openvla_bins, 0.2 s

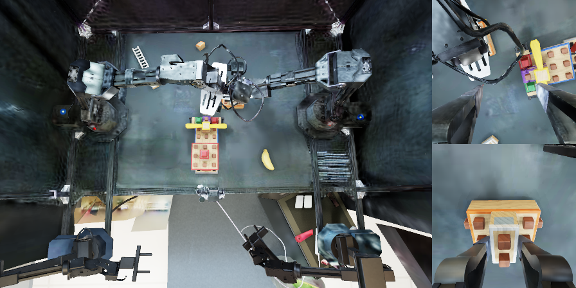R 74 -201 1032, -3 -8 100, -100 1 -3, 31. L 13 -147 788, 26 11 96, -25 97 -5, 53. Camera 1035, 1 -19 -98

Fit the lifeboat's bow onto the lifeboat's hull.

128 128 128 128 128 128 77 132 107 138 133 122 136 210
